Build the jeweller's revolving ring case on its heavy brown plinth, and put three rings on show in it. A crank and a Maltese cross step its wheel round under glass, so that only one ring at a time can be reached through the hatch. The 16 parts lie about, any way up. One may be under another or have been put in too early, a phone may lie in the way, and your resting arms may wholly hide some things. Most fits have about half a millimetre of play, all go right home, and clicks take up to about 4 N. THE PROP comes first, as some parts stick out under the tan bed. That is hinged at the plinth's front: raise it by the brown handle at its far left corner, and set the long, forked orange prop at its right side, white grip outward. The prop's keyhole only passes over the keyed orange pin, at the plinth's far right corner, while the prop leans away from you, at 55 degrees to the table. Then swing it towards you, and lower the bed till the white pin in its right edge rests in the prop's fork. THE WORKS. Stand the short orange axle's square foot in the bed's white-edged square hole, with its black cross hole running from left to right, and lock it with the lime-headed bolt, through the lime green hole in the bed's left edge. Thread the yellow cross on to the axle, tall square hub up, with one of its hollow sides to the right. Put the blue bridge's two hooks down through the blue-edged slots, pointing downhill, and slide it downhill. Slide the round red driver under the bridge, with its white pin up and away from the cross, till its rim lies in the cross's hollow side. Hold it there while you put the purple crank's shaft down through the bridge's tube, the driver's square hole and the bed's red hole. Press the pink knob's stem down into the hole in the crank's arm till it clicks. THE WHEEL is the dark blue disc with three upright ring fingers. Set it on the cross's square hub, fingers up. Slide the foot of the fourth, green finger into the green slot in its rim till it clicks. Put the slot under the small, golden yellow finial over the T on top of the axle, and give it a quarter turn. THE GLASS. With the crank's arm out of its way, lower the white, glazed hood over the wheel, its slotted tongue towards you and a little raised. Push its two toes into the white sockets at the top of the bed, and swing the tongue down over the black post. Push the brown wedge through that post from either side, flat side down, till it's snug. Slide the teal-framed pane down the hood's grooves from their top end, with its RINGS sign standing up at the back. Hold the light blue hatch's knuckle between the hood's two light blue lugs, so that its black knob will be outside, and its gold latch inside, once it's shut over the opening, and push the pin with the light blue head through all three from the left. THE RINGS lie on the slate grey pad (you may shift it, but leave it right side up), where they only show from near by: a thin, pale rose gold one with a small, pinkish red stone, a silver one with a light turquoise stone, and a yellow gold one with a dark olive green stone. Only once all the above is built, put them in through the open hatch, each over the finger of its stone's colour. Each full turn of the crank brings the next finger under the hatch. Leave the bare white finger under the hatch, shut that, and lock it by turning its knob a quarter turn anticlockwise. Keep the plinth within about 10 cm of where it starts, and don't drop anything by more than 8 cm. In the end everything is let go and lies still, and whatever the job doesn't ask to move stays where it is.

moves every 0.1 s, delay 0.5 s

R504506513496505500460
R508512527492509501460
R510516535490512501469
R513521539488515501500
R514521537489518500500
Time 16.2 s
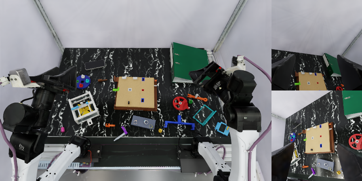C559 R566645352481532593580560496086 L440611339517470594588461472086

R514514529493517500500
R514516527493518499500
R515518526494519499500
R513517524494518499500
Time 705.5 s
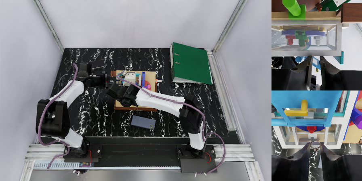C559 R492706363503569572600499496020 L473698384572558539504441581016

hold
hold
hold
hold
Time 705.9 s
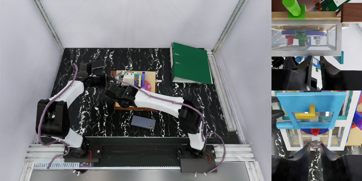C559 R490704364503565576600501495020 L473698384572558539504441581016

hold
hold
R500502500
R501502501
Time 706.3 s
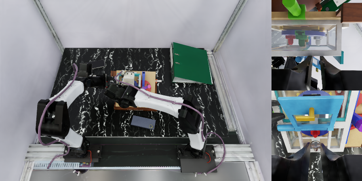C559 R490703365504563577600501494020 L473698384572558539504441581016

R501503501
R500502501499500501500
R500504502
R500506504
R499509505
R501511506
R503514507
R504516507497500498500
R505515508497500498500
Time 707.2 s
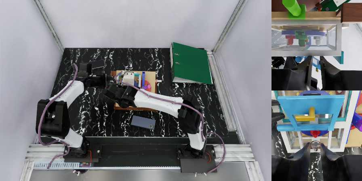C559 R490704365504563577600501494020 L473698384572558539504441581016

R505514507497499498500
R504511507
R504509505
R504509504
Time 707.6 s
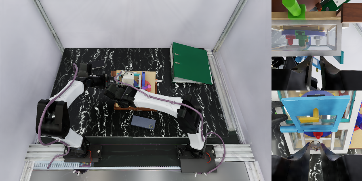C559 R488705366503563578600503494020 L473698384572558539504441581016

R505509503
R505508502
R505508502
R505508502
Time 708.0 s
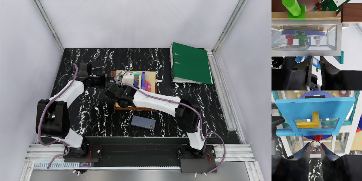C559 R488707367504563578600502493020 L473698384572558539504441581016

R505507501
R503504501
hold
R498499499
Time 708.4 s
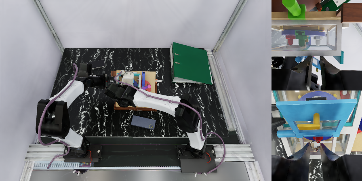C559 R488707367504563578600502494020 L473698384572558539504441581016

R499498500
R499498500
R499498500
hold
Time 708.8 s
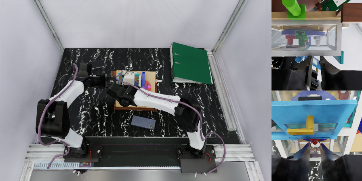C559 R490709368504565576600500494020 L473698384572558539504441581016

hold
R500498500
R500498500
hold
R500499501
hold
R500500502
R500501503
R500502503
R501503504
R501504504
R502506504
R503507504
R503508504
